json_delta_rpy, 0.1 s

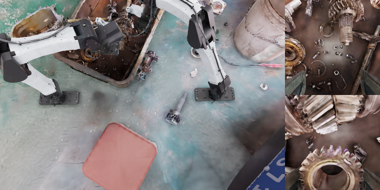R 360 -38 79, 5 24 -97, 92 -40 -5, 75. L 193 123 172, 46 -5 -89, -13 -99 -1, 74. Camera -240 -30 894, 27 0 -96, -2 -100 -1

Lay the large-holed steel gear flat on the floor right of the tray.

{"right": {"position": {"x": 2.4, "y": 1.1, "z": 14.5}, "rotation": {"roll": 1.3, "pitch": -1.2, "yaw": -0.2}, "grip": 0.34}}
